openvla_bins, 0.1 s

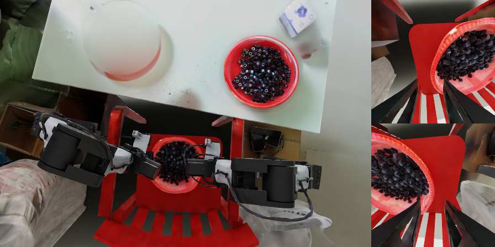R 81 173 979, -12 13 98, 99 10 11, 47. L -161 142 976, 12 13 99, 99 9 -13, 46. Camera 846, 2 -11 -99

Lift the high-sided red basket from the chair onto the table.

128 128 128 128 128 128 120 128 128 128 128 128 128 118
